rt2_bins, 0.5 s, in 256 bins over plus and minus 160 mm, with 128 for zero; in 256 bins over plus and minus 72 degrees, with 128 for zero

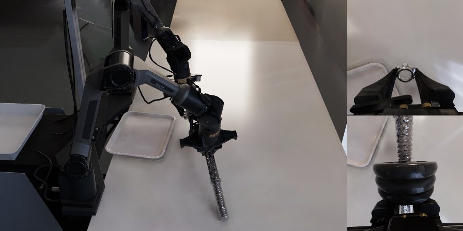R 342 -140 82, 0 44 -90, 97 21 10, 22. L 272 109 56, 17 1 -99, 91 -40 15, 46. Camera 327 -1155 841, -7 84 -53, 100 8 0

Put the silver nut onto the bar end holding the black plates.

0 128 128 128 128 128 128 255 127 121 147 124 104 106 179
